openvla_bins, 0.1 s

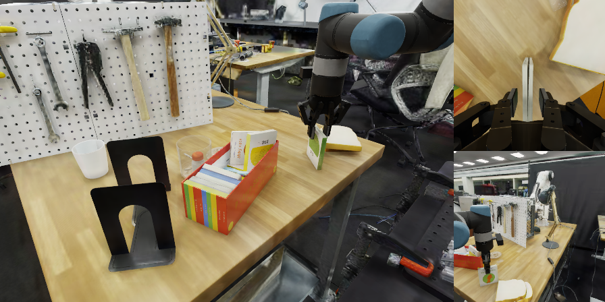R 247 -52 711, 2 87 49, 100 -5 4, 29. Camera 408, -2 -87 -50

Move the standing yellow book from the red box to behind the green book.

128 125 126 128 128 128 89
